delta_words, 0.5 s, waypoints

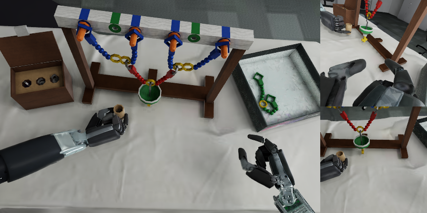R 263 611 170, -73 21 66, 61 -25 75, 34, tips 9 14 127, 9 77 144, -2 35 87, -18 32 83, -36 29 82. L -74 719 294, 46 27 85, 88 -1 -48, 29, tips -7 8 126, -5 68 144, 4 33 85, 21 31 80, 37 31 78. Camera 757, 6 91 41, 100 -7 0

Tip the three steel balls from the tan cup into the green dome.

R right 0 tipaway 0 open 6t500501500i500499500l500500500 L right 84 up 59 near 24 tipnear 17 cw 9 tipright 14 close 20t500500500i500500500m500500500l500500500
